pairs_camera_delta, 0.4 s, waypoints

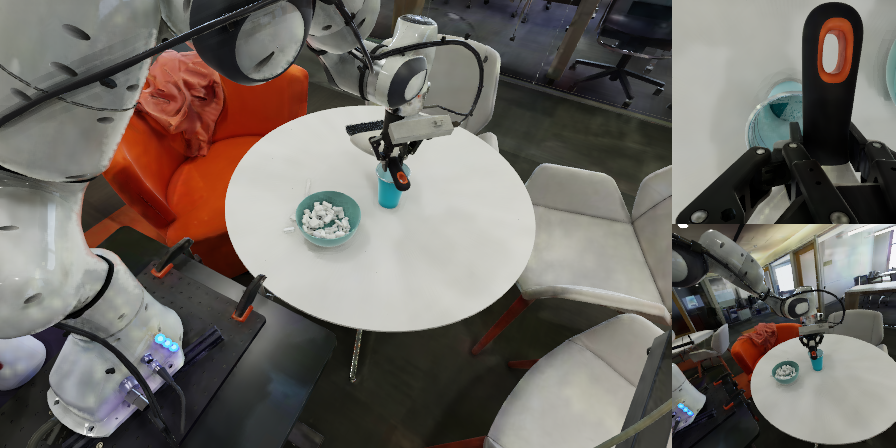R 144 -151 907, -1 65 76, -96 20 -18, 36. Camera 756, 0 -65 -76

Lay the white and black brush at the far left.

position x=-128 y=-90 z=+52 rotation rx=+0.4 ry=+14.0 rz=+16.0 grip=-36
